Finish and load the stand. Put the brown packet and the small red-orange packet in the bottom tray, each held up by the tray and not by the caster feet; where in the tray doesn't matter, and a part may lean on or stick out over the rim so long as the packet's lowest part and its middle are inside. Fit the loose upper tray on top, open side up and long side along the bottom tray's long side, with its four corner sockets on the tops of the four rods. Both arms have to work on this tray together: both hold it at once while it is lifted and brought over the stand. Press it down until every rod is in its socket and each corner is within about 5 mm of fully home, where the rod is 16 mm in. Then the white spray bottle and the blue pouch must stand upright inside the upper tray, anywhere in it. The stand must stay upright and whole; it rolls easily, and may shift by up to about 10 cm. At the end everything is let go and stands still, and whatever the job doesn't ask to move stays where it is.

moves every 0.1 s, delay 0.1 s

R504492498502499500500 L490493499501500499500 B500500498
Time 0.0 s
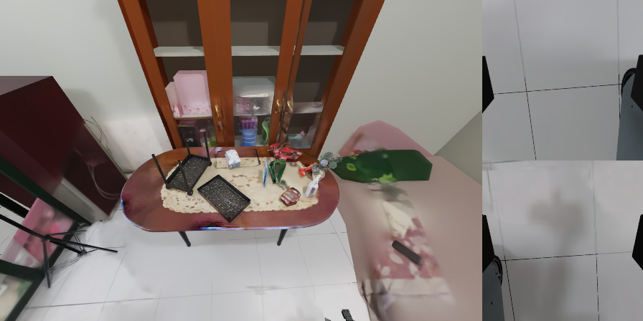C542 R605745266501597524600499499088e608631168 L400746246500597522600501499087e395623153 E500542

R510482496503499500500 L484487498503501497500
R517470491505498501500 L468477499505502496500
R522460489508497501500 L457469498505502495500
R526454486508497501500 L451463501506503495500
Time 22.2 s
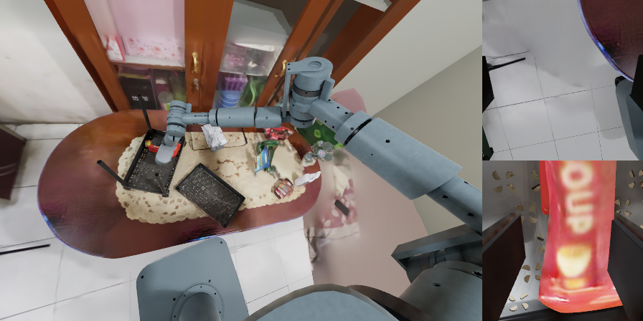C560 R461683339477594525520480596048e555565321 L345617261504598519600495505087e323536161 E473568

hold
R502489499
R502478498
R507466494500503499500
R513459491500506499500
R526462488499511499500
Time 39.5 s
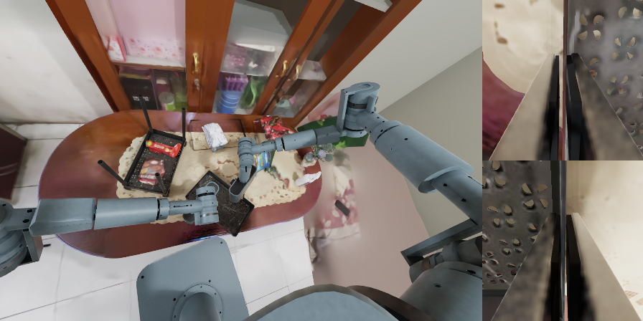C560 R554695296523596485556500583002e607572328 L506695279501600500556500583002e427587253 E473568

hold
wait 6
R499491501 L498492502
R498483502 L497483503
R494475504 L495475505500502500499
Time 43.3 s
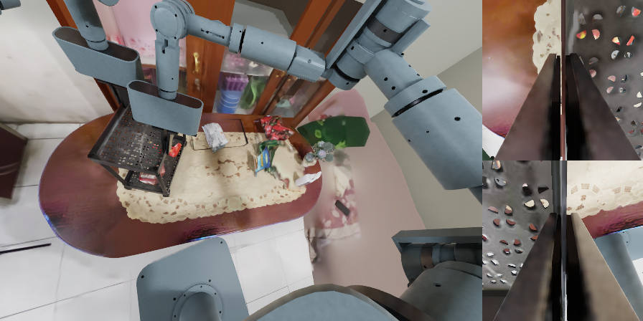C560 R474623310496596473599500487002e564538327 L437623346500600500599500487002e407545264 E473568

hold
hold
hold
R500500501 L500501501500501500499
R500501501500501499498 L501502502
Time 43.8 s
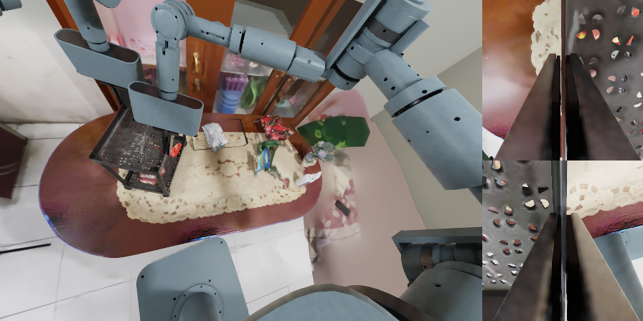C560 R475623310497596472599500487002e564538327 L438623346500600500599500487002e407544264 E473568

R500502501 L502502502500502500499
R499502501500501500499 L501502502
R500501500
hold
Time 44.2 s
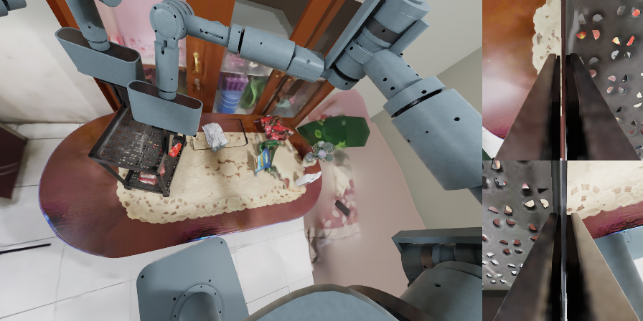C560 R474623310496596473599500485002e563538327 L438623347500600500599500485002e409544265 E473568

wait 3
R500501500 L501500500
R501501500 L502501500
R502501500
R502501500 L501500499
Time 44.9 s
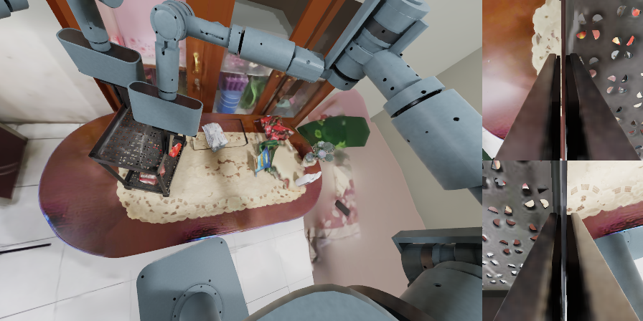C560 R474624310496596473599500485002e564539327 L438624347500600500599500485002e409544265 E473568

hold
hold
hold
hold
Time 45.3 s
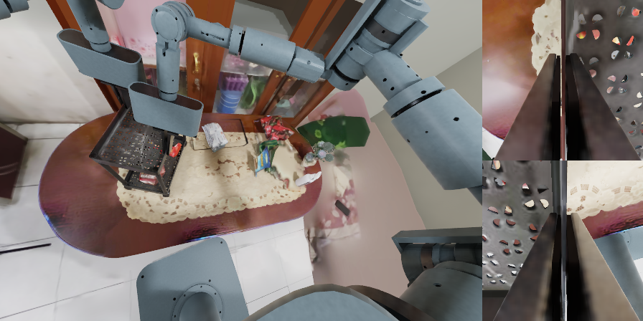C560 R475624310496596473599500485002e564539327 L438624346500600500599500485002e409544265 E473568

R500500500 L501501500
R500501500 L501502500
R501502500 L500502500
R501502500 L500502500
R500502500 L500502500
R500502500 L500502500
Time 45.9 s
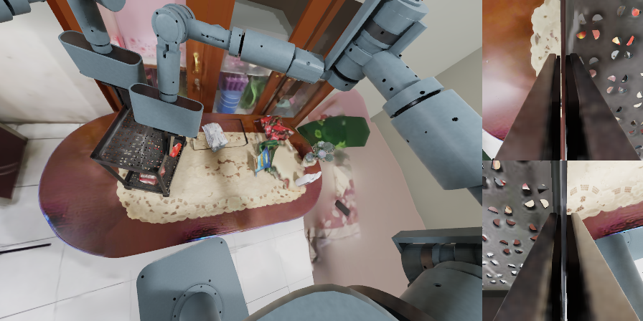C560 R475625310496596473599500485002e564539327 L438625346500600500599500485002e409545265 E473568

R500502500 L500502500
R500502500 L500502500
R500502500 L500502500
hold
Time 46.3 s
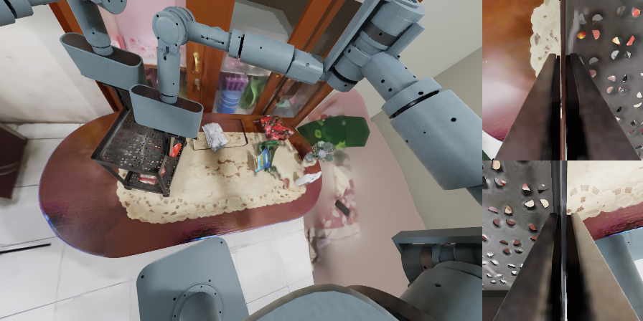C560 R475626310496596473599499485002e564540327 L438626346500600500599500485002e409545265 E473568

R500501500 L500501500
R500502500 L500502500
R500502500 L500503500
R500502500 L501502500
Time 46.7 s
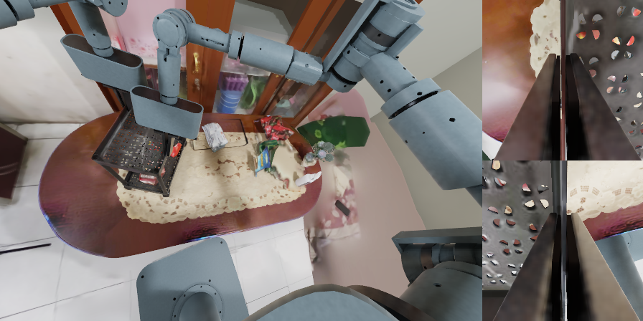C560 R475626310496596473599500485002e564540328 L439626346500600500599500485002e409546265 E473568

R500502500 L501501500e500495500
R500502500 L500502500e499495500
L498502500
R500502500
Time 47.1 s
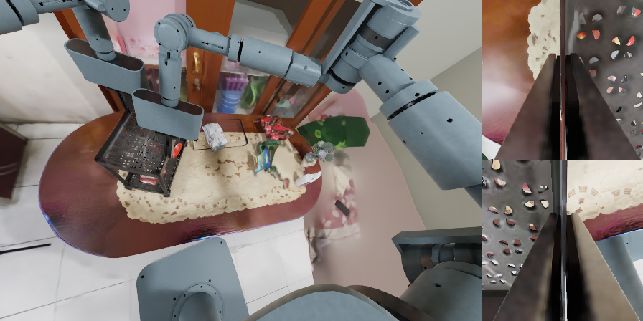C560 R476628310497596473599499485002e564541328 L439628346500600500599500485002e409545265 E473568

R500502500 L500502500
hold
R500501500 L500502500
R500502500 L500502500
R500503501 L500502500
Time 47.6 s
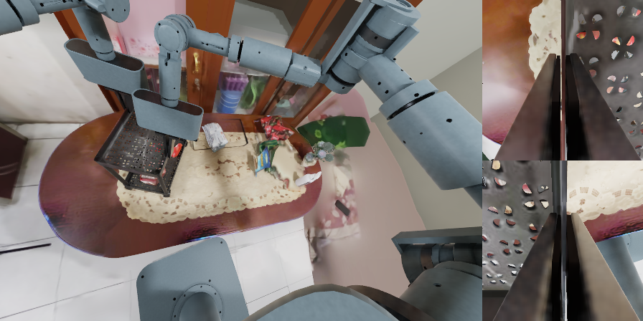C560 R475629310497596473599499485002e564541328 L439629346500600500599500485002e409545265 E473568

R500502501 L500502500
R500501500
R500502500 L500501500
R500502500 L500502500
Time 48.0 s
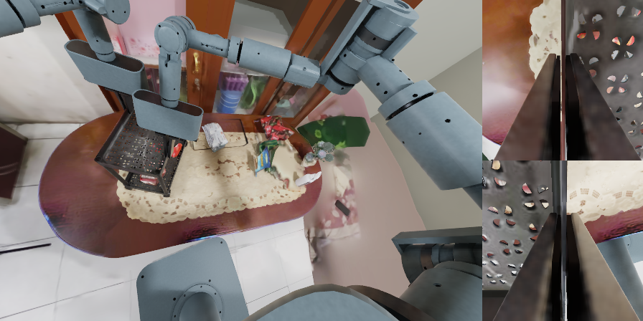C560 R475629310496596473599500486002e564542327 L439629346500600500599500486002e409546265 E473568

R500502499 L500502500
R500502500 L500502500
R500502500 L500502500
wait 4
R500500500500499500540 L500501500500500500540
R500500500500499500540 L500501500500500500540
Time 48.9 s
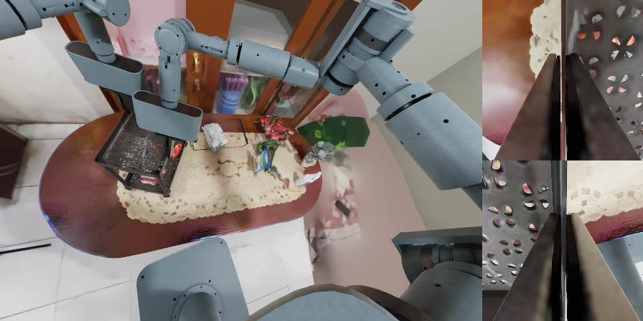C560 R479628308496596473599500485002e569540325 L443628344500600500599500485002e414544262 E473568

R500501499500500500526 L500501500500501500526
R500501499500500500505 L500501500500501500506
R501500500
hold
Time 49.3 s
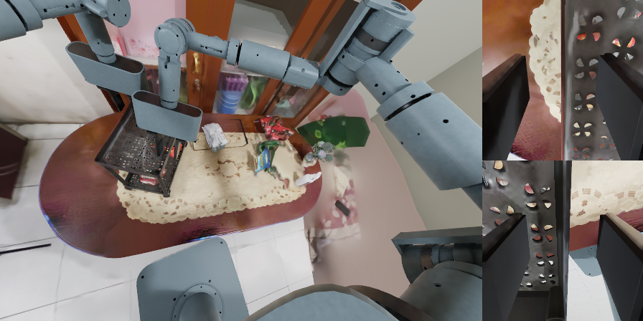C560 R479628308496596473599500486041e569540325 L443628344500600500599500486041e414544262 E473568

hold
R500490500 L499490501
R499478499 L497479503
R507467499501501500500 L491467503
R515460499502502500500 L485459503
R533467499504504500500 L471463496
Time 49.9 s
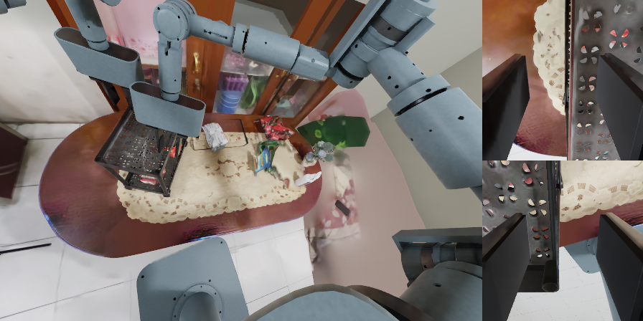C560 R477620309497596474599499485041e568536328 L436621347500600499599500486041e407542264 E473568

R548476498505505500500 L460469489
R559489499505505499516 L447477483
R564499499506506499516 L441483479
R565503502505505499500 L439488476
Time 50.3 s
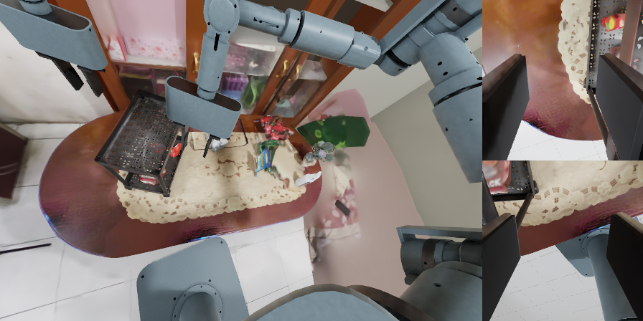C560 R498611307495598481597500477056e588526331 L417609341500600500599500485041e388534260 E473568

R565504504504504499500 L440490474
R565506506504505499500e561485492 L445494475e453492472
R565507507504504499500e562486487 L450497478e461493474
R566507508503503499500 L463498484
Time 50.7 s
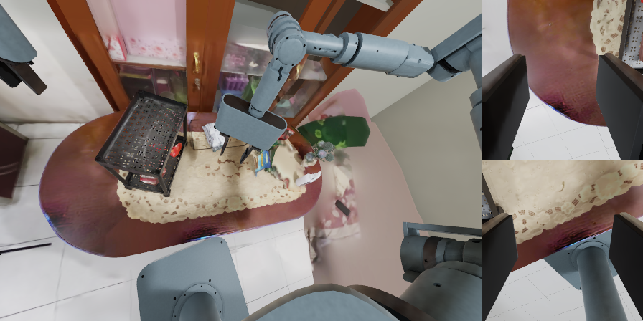C560 R523614308496599486596500471058e611521330 L396606332500600500599500486041e367532250 E473568

R565507509502503499500 L475499489
R564507510502503499500 L488499495
R564507511502503500500 L497499499
R565508511502503500500
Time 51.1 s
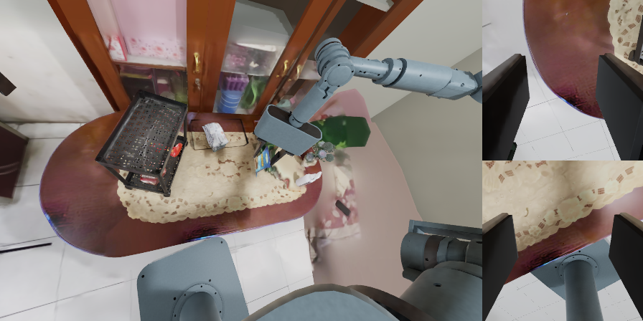C560 R555615312497600491595500468058e642518322 L388603326500600500599500487041e364529243 E473568

R565509511502503499500e558501458
R564509511502504499500e553502455
R564509511502504499500
R563511510503504499500
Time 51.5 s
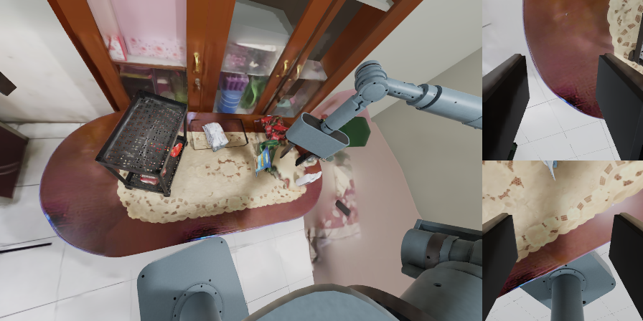C560 R586619317498600495593500464058e670521301 L388603326500600500599500487041e364529243 E473568

R562512509504505499500
R562514507504506499500
R562515505505507499500
R561519503506509497500
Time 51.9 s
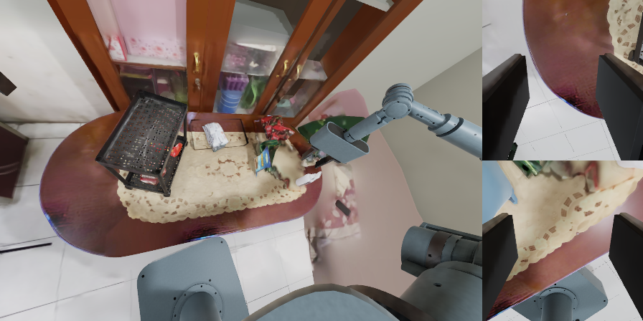C560 R610627320500600501591500458058e683532276 L384605327500600500599500486041e359531244 E473568

R559522502507510497500
R551524499506508497500
R544526498504507497500
R530523498502504499500
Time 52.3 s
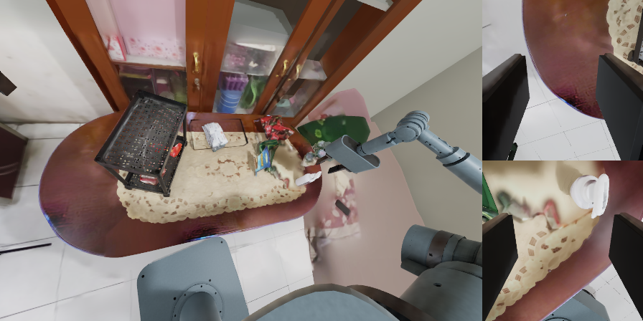C560 R634637321506599510584500446058e691544254 L384605327500600500599500486041e359531244 E473568

R518520497e502515483
R508511498e501512492
hold
hold
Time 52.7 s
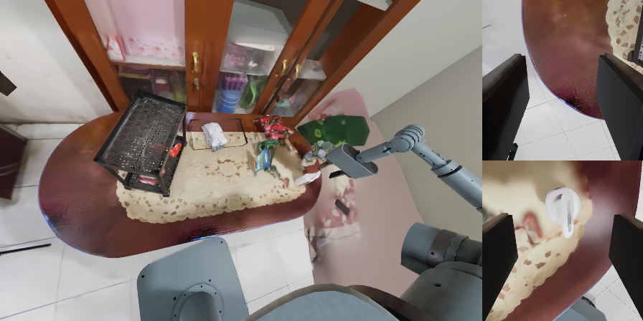C560 R642644319507599511583500444058e692548247 L384605327500600500599500486041e359531244 E473568

hold
hold
R501510501
R502520501500499499500
R504531501
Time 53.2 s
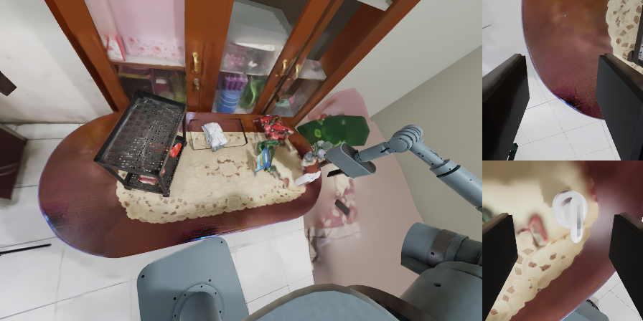C560 R641646321507599512583501445058e692547249 L384605327500600500599500486041e359531244 E473568

R505540503500499500500
R505537501
R504531500
R504524501
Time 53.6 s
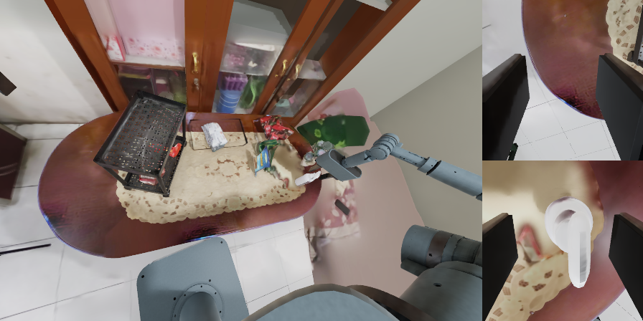C560 R642662323507599513584502445058e690538260 L384605327500600500599500486041e359531244 E473568

R504519500
R502510499499499499460
R501502498499499499460
R500500500500500500460
